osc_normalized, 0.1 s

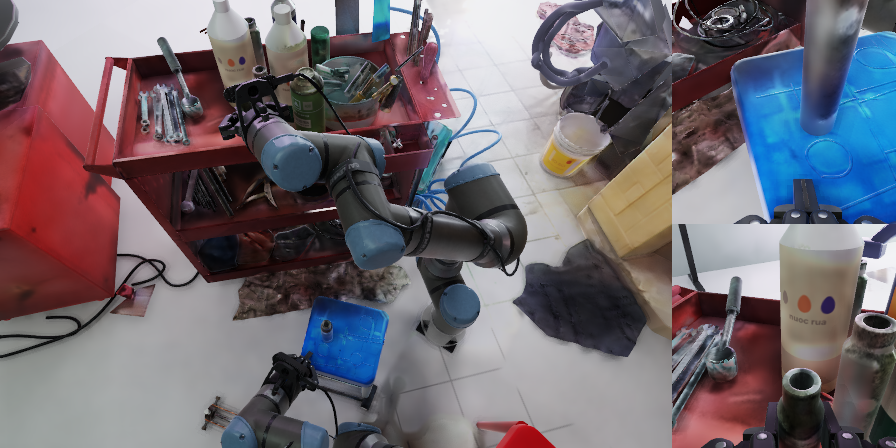R 582 -190 748, 79 -45 -42, -49 -87 0, 29. L 271 68 265, 6 -73 -68, -100 -7 -1, 0. Camera 102 184 1296, 28 -41 -87, -82 -57 0

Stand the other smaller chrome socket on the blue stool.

[0.000, 0.002, 0.075, 0.000, 0.000, 0.000, 1.00, 0.000, 0.000, 0.000, 0.000, 0.000, 0.000, 0.99]
